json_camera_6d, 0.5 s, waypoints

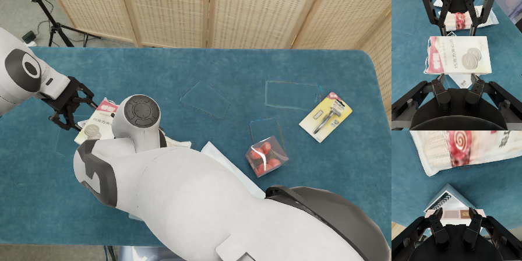R -225 17 813, -37 17 91, -46 82 -34, 70. L -339 -39 830, 37 51 78, -45 83 -33, 70. Camera 844, 0 -37 -93
{"right": {"position": [-0.225, 0.017, 0.813], "rotation": [0.807, 0.544, 0.229, -0.458, 0.822, -0.337], "gripper": 0.070}, "left": {"position": [-0.339, -0.039, 0.830], "rotation": [0.812, 0.231, -0.536, -0.452, 0.829, -0.328], "gripper": 0.070}}

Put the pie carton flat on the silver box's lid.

{"right": {"position": [-0.222, 0.017, 0.822], "rotation": [0.804, 0.544, 0.238, -0.460, 0.824, -0.331], "gripper": 0.070}, "left": {"position": [-0.337, -0.035, 0.841], "rotation": [0.807, 0.227, -0.546, -0.455, 0.827, -0.330], "gripper": 0.070}}
